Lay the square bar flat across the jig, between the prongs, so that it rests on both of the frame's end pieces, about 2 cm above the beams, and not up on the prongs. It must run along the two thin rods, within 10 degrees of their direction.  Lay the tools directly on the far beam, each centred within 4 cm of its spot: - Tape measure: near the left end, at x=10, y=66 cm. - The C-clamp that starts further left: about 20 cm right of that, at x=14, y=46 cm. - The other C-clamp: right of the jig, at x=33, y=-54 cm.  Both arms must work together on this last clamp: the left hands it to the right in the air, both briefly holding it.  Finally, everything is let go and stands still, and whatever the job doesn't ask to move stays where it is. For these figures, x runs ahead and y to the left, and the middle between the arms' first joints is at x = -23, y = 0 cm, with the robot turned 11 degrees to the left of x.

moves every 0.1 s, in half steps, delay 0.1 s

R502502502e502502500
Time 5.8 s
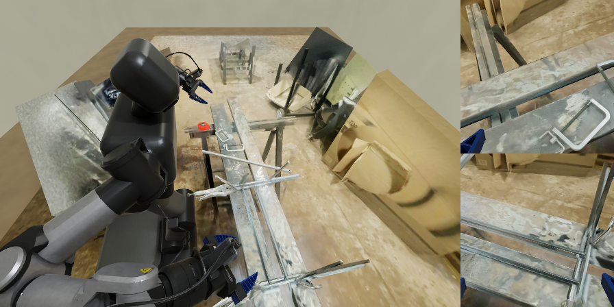C548 R513650287569559543553499415102e401615268 L472653491581557485482501402103e373648467

R505506507502498498500e507512497
R511512516506496499500e513524494
R518518525511494498500e522536492
R522524536513490498500e528546491
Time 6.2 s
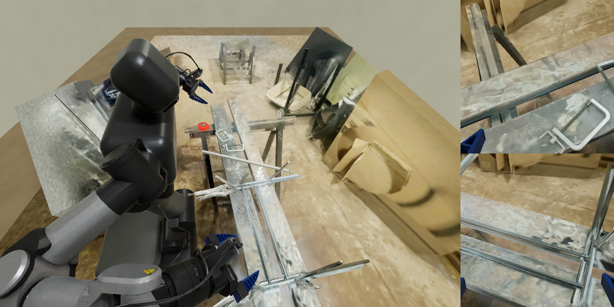C548 R515652289568557545555501416102e403619268 L472653491581557485482501402103e373648467

R526528547513486498500e538556490
R532530562513484496500e546562490
R538532576515480496500e556566491
R539532590515476496500e568568494
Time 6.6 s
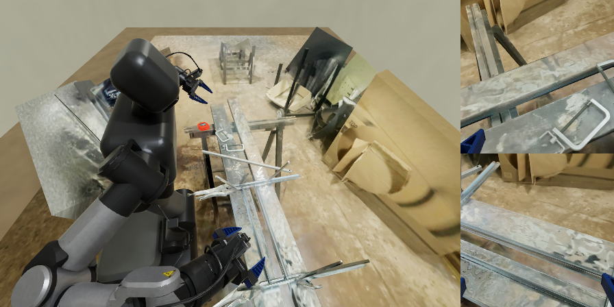C548 R520659299564552556563507422102e411630266 L472653491581557485482501402103e373648467

R541528603513472496500e578568497
R539524614511470496500e587564503
R537520624509466493500e594560508
R529518635507462495500e603552514
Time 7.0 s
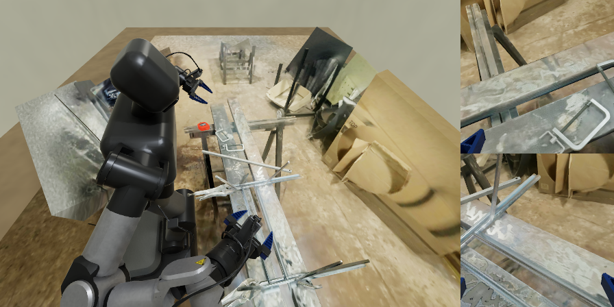C548 R528665320553545572577511437102e427643266 L472653491581557485482501402103e373648467

R525514638501460494500e610544519
R518510641497458491500e614534524
R510506640493458491500e615522528
R501506632488458488500e612510532
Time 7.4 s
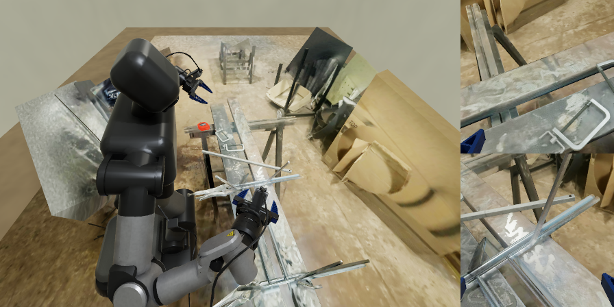C548 R532669348532544584592507461102e449651270 L472653491581557485482501402103e373648467

R497504623484458485500e612500536
R493506612482460485500e607490539
R493506600478462484500e600480542
R494510584475466481500e594472541
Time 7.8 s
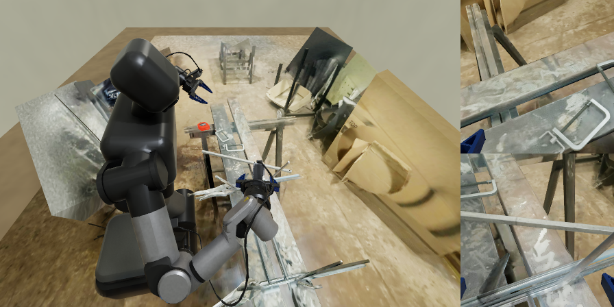C548 R532671372513552584599494489102e470651277 L472653491581557485482501402103e373648467

R496508570475468479500e584466541
R496510558475472481500e574462539
R502508545475476479500e566458538
R506508534475478479500e557458534
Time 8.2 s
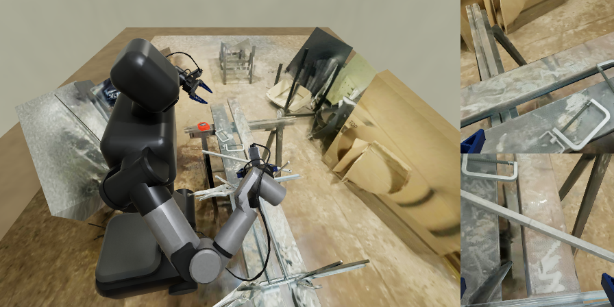C548 R531674385504566575597481512102e487644285 L472653491581557485482501402103e373648467

R510506524479482482500e547462531
R511504518482486485500e536466525
R510504510484490487500e529470519
R509502506488492490500e520478516
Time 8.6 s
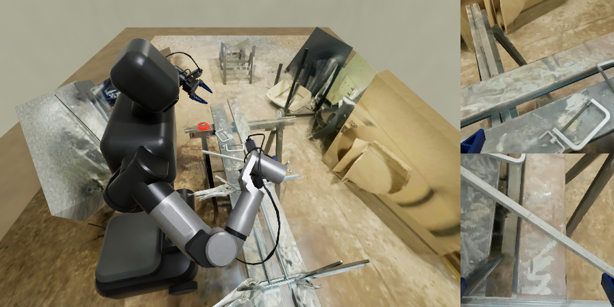C548 R533675390504576565592472527102e496637291 L472653491581557485482501402103e373648467

R506500503493496495500e511488508
Re504494503
hold
hold
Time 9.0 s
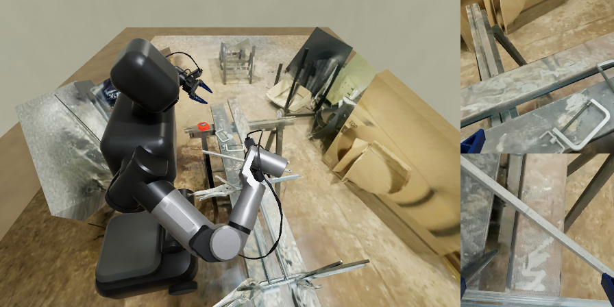C548 R533675390505578562590470530102e498635293 L472653491581557485482501402103e373648467

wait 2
R499506508498496500500e505500509
R490518533494488499500e517502533
R477534565488476498500e530500570
R462548591481462495500e541494605
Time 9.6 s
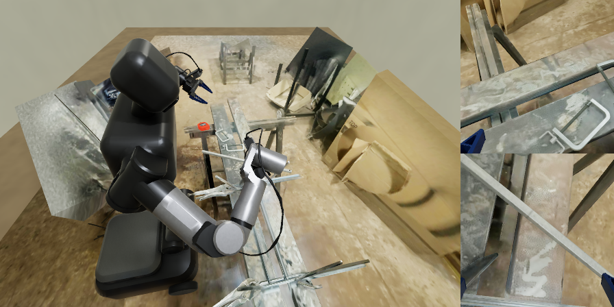C548 R532678395502580559588471537102e500634298 L472653491581557485482501402103e373648467

R452558599471452489500e542482631
R447564596465446482500e533468650
R454562579458444474500e517456657
R470554558453444467500e502448655
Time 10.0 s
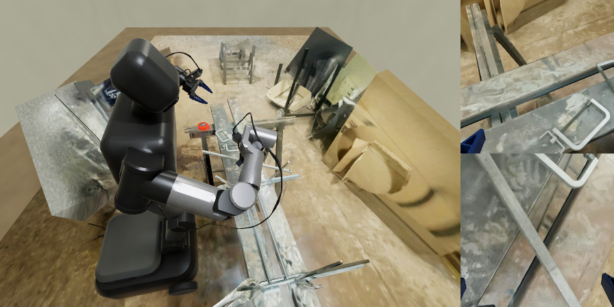C548 R523691413493592539567475570102e507630324 L472653491581557485482501402103e373648467

R491538539452450461500e486444642
R508522522458458462500e475450620
R518508513467468468500e473462587
R517500505479482478500e481476553
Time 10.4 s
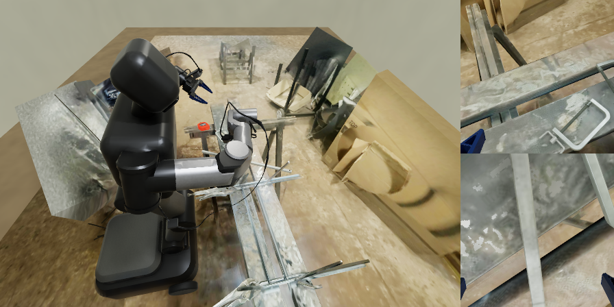C548 R522698420509599509534489593102e505621349 L472653491581557485482501402103e373648467

R506498503492494490500e490490521
hold
hold
hold
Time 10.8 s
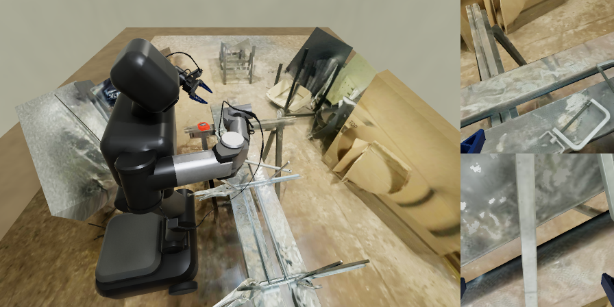C548 R523698420516599503528493596102e503618355 L472653491581557485482501402103e373648467

hold
R500502500500500500488
R502504498500500500488
R502508498500500500473
R502512498500500500478e502478502
R500516498500500502469e501472504
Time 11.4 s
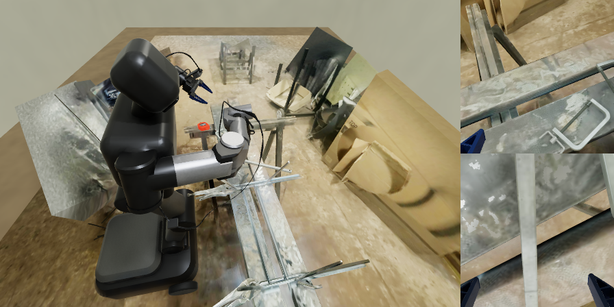C548 R523699420516599503528493596077e503618355 L472653491581557485482501402103e373648467

R513508494498500498479
R509512495500500498469
R505518497500500500478
R501524496500500500482e497492506
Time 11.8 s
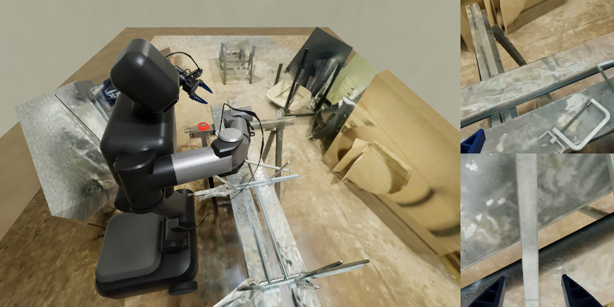C548 R524702420516599503528493596037e503615356 L472653491581557485482501402102e373648467

R498524500500500500492e497490508
R504516499
R502514502
R500514502
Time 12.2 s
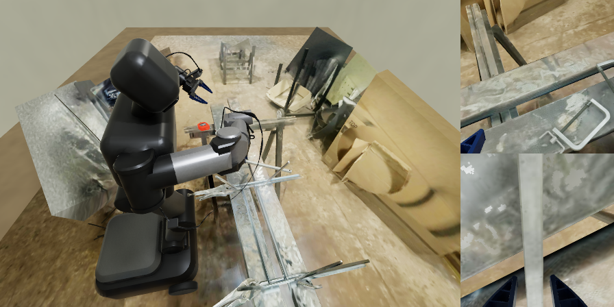C548 R524706420517599502528493596025e502615357 L472653491581557485482501402102e373648467

R498512500
R498508500
R498506500502500502475e500492502
R498504500502500502475e500492502
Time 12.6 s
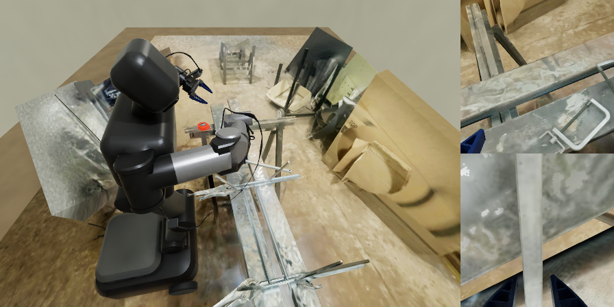C548 R524707420516599503529493596019e502616358 L472653491581557485482501402102e373648467

R504498499500498498487
R502500500500498498487
R502500500500500500487
R500488500
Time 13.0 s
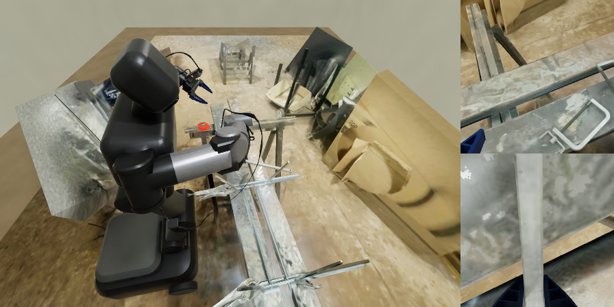C548 R524708420516599503528493596013e502614358 L472653491581557485482501402102e373648467

R500476502
R502468502
R502466502
R500480502
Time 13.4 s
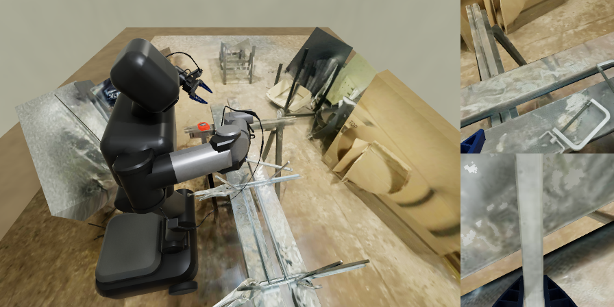C548 R524704419516599502528493596013e503613357 L472653491581557485482501402102e373648467

R499492504
hold
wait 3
R500482502e502488498
R494444501504500501490e506460489
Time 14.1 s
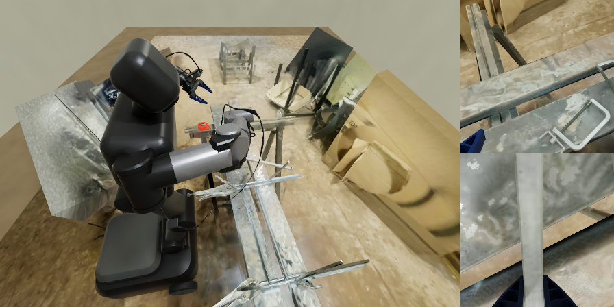C548 R524702420516599503528493596013e503610356 L472653491581557485482501402102e373648467

R488394500506500499490e511424473
R477354494507498497490e506396465
R460334485507496497490e496380455
R448336471505494495490e487380449
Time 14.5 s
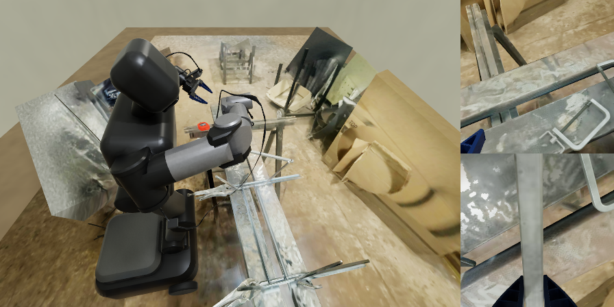C548 R519679418514599506529490595013e504595351 L472653491581557485482501402102e373648467

R446354462503492492490e477392447
R452388463501492492490e475416455
R470432474501496494490e481448470
R490474490e492478486
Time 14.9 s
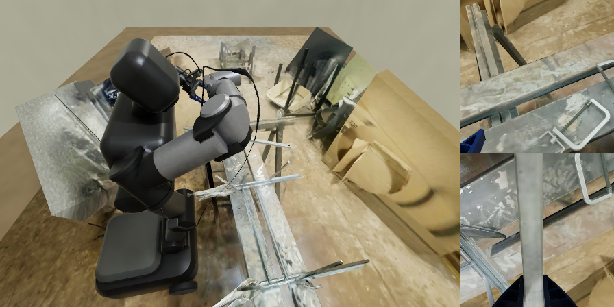C548 R508653411517598508524488596013e500576342 L472653491581557485482501402102e373648467

R500494498
hold
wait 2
R517506487502508500490e506506487
R557526455504528503490e522520455
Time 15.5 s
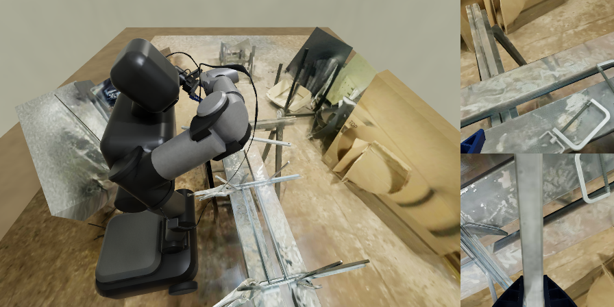C548 R508651410518598509525487596013e500575339 L472653491581557485482501402102e373648467

R600560406507552505490e539544415
R624594349507572509490e542564377
R617624295502584513490e530576353
R587644257496590511490e507578345
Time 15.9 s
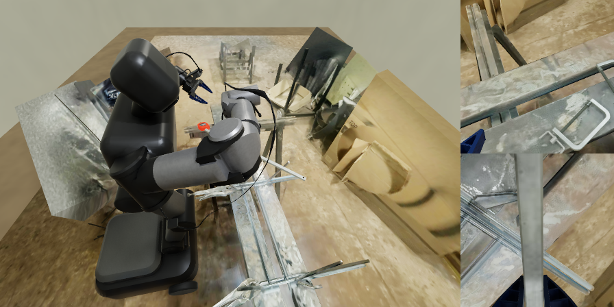C548 R529664388519598506562483577013e505583321 L472653491581557485482501402102e373648467

R542648243490586510490e483572351
R501632259488574510490e468558371
R475602305488556510490e463540400
R471562377491534507490e472524440
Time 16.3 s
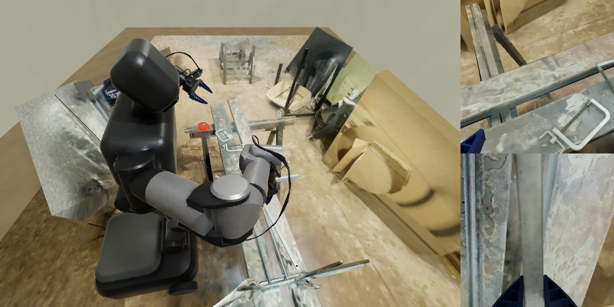C548 R538690339513599491595490531013e503595294 L472653491581557485482501402102e373648467

R482526452497514504490e488510476
R493508491
hold
hold
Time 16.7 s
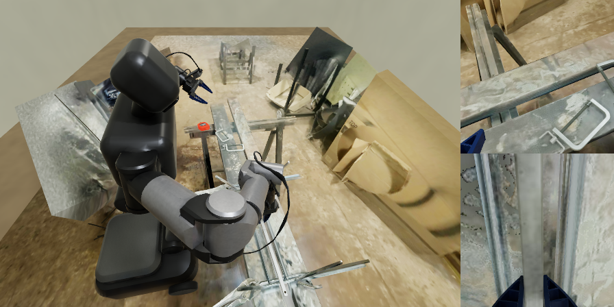C548 R535695329510599488598493521013e500598287 L472653491581557485482501402102e373648467

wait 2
R498514498
R498524500
R498520500
R498518500
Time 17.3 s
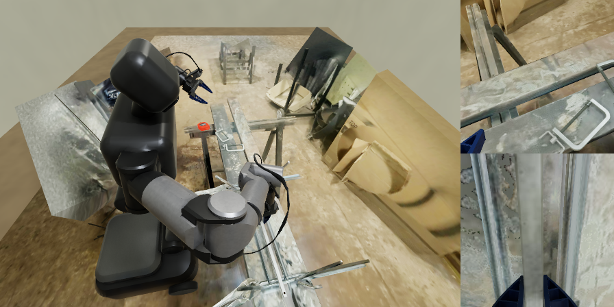C548 R535698329510599488598493520013e500599288 L472653491581557485482501402102e373648467

R500520500
R498516500
R498508502
R500506502e503494509
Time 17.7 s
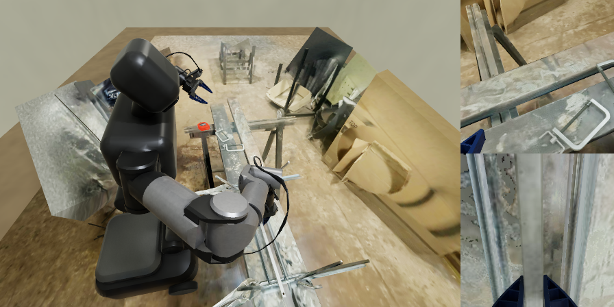C548 R535701329510599488598493520013e501600288 L472653491581557485482501402102e373648467

R500504502500500500520e503492507
R502500500498500500520
R500500500500498500515
hold
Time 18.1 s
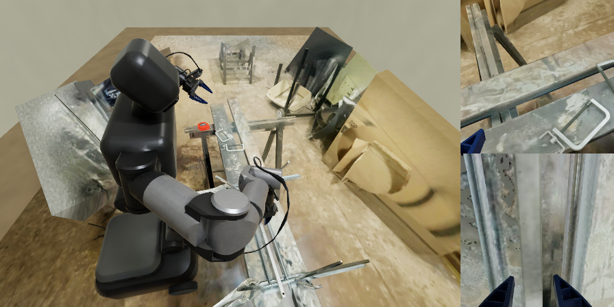C548 R535702329510599487598493521030e501599289 L472653491581557485482501402102e373648467

hold
hold
hold
R500488502
R500476502
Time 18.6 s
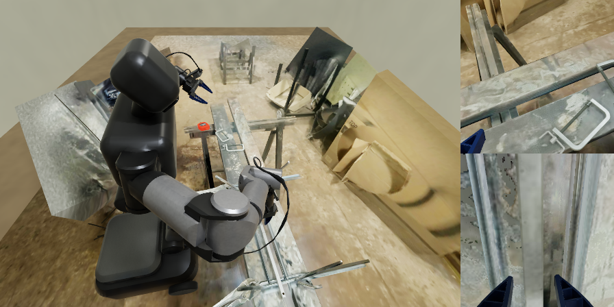C548 R535702329510599488598493521031e501599289 L472653491581557485482501402102e373648467

R502468500
R504468501
R504468501
R504468503
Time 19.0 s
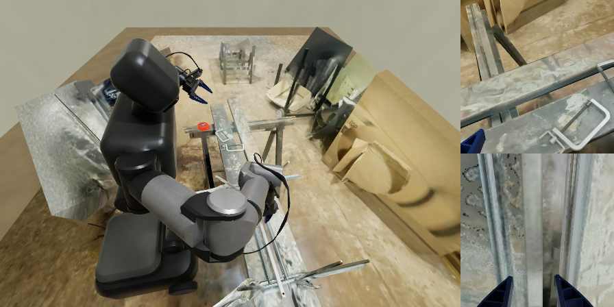C548 R535696328509599487598494521031e500597288 L472653491581557485482501402102e373648467

R504480503
R504492503
hold
hold
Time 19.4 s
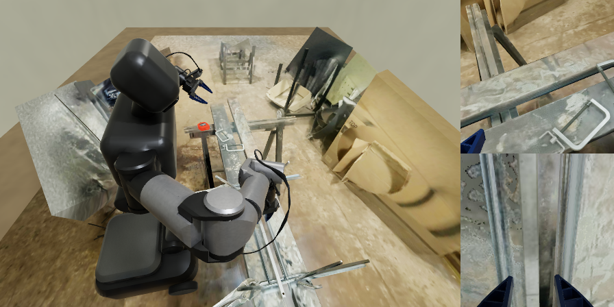C548 R535693329510599488598493521031e499595287 L472653491581557485482501402102e373648467

R497494508504506499500e498496498
R489482531518522501500e490486490
R481464562534538504500e481474482
R481440584548554506500e472466475
R481420598555564510500e463464467
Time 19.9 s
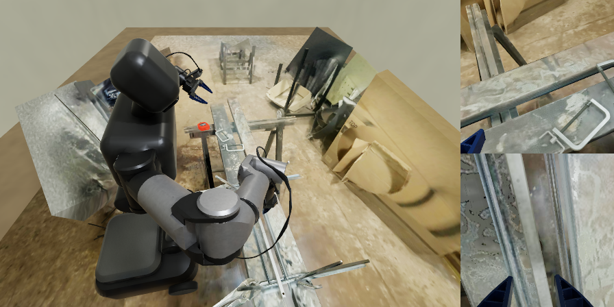C548 R532688338506600504600494498031e497591285 L472653491581557485482501402102e373648467

R488402603559568512500e459466467
R494390603558564514500e457470466
R501390587554556515500e460476471
R503406565542544513500e468484476
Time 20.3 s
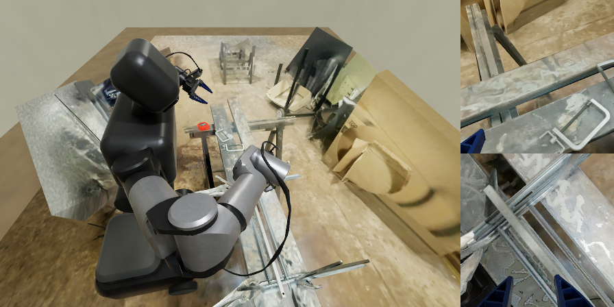C548 R529667360506590543587517453031e489585278 L472653491581557485482501402102e373648467

R504442535525528508500e478490486
R502476513510510502500e491496494
R502496500
hold
